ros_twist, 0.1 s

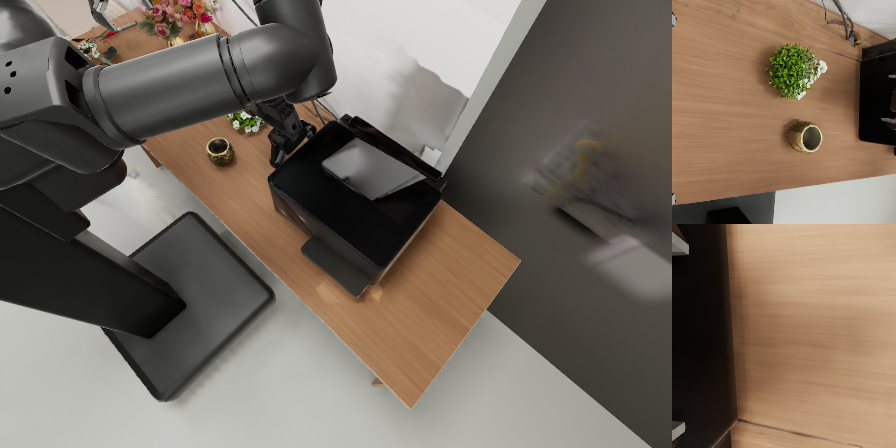R 367 -217 99, 17 -16 -97, 99 7 16, 107. L 285 289 258, 5 -59 -81, -100 -9 0, 107. Camera 12 -648 863, 33 27 -90, 69 -72 4

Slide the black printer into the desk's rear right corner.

right_twist: {linear: {x: 0.021, y: -0.051, z: 0.015}, angular: {x: -0.01, y: 0.00, z: 0.03}}
right_gripper: {position: 0.107}
left_twist: {linear: {x: 0.000, y: 0.000, z: 0.000}, angular: {x: 0.00, y: 0.00, z: 0.00}}
left_gripper: {position: 0.107}
